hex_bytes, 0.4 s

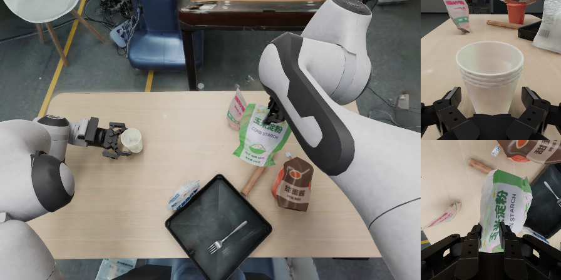R 165 584 320, -20 98 -10, -18 -13 -97, 23. L -319 861 347, 92 38 -4, -4 -1 -100, 85. Camera 903, 0 92 39, 100 0 0

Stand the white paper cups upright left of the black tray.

A7B94C7398417E290BFFF8077FE81280080180E005
